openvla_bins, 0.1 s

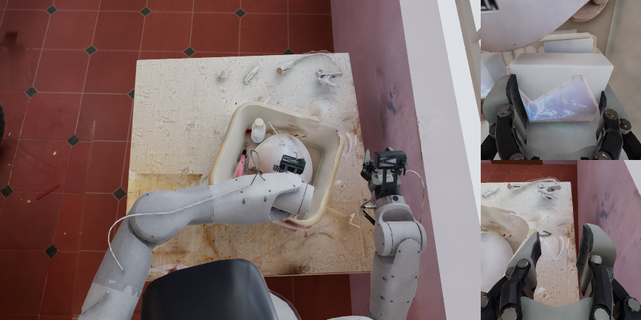R 359 -20 1062, -2 -83 56, 100 -3 0, 41. L 134 124 1176, 8 17 98, 95 28 -13, 81. Camera 1206, -1 -36 -93

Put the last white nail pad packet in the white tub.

128 128 128 128 128 128 81 129 129 130 127 129 127 132
